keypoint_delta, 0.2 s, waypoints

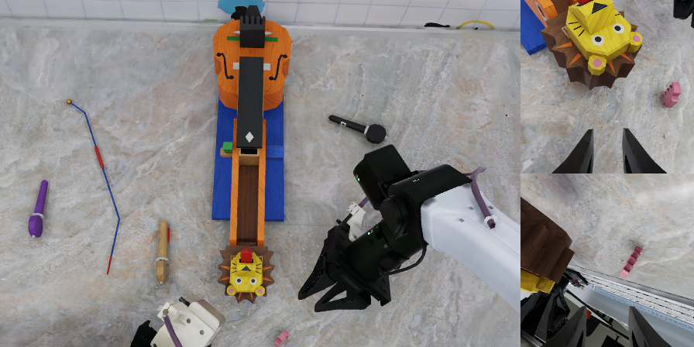R 88 746 206, -65 69 -32, 75 50 -44, 28. L -54 750 162, 51 59 63, 78 0 -63, 19. Camera 841, 2 88 47, 100 -2 0

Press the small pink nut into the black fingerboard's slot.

R489510506528522478520489463 L499501500503499499496499504
